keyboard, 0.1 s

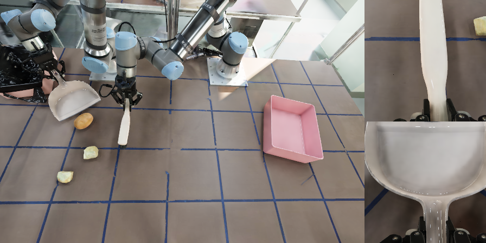R -600 739 650, 27 91 -31, -75 0 -66, 27. L -206 685 453, -11 93 -35, -99 -13 -2, 23. Camera 820, 7 86 50, 100 -8 0

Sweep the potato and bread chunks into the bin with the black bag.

R> x27 L> a13 s1 e7 j1 x23
